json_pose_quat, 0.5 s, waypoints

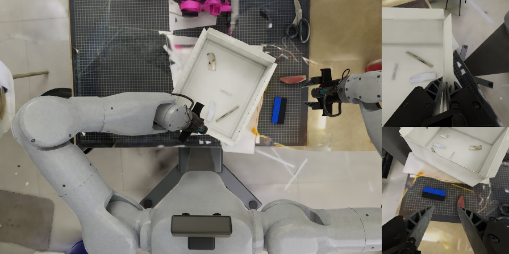R 323 -341 133, -2 41 -91, 100 6 0, 45. L 212 -1 63, -21 -43 -88, -90 43 1, 3. Camera 287 4 1049, -8 3 -100, 0 -100 -3
{"right": {"position": [0.323, -0.341, 0.133], "rotation": [0.151, -0.669, -0.714, -0.143], "gripper": 0.045}, "left": {"position": [0.212, -0.001, 0.063], "rotation": [0.209, 0.516, -0.821, 0.128], "gripper": 0.003}}

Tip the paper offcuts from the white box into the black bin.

{"right": {"position": [0.323, -0.341, 0.132]}, "left": {"position": [0.232, 0.028, 0.125], "rotation": [0.219, 0.548, -0.794, 0.147], "gripper": 0.000}}
